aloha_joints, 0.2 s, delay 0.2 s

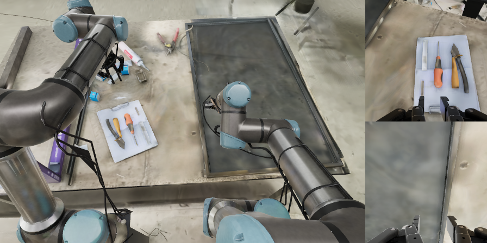R joints 83 -106 138 -152 -87 -7, 450 -184 192, 50 0 -87, -2 100 -1, 45. L joints 80 -66 74 -83 -104 -29, 592 249 234, -29 -20 -94, -38 92 -8, 28. Camera -81 -10 934, 53 -2 -85, -6 -100 -1
[1.402, -1.159, 1.300, -1.452, -1.820, -0.507, 0.31, 1.453, -1.842, 2.410, -2.657, -1.513, -0.124, 0.51]

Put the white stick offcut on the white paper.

done
